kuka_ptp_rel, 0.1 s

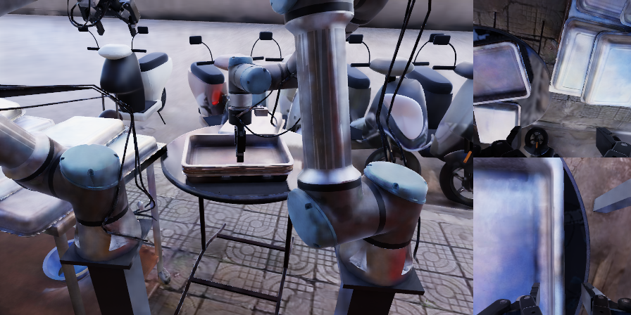R joints 115 -70 111 -123 -87 -75, 397 33 126, -15 -1 -99, -97 -17 15, 53. L joints 72 -127 112 -103 -81 -15, 372 376 514, 48 1 -88, 1 100 2, 88. Camera -578 -60 661, 87 9 -48, 11 -99 0

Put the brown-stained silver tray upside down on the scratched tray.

R: PTP_REL {A1 0.04, A2 0.64, A3 0.19, A4 -0.83, A5 0.01, A6 0.05}
R: GRIP(52.1)
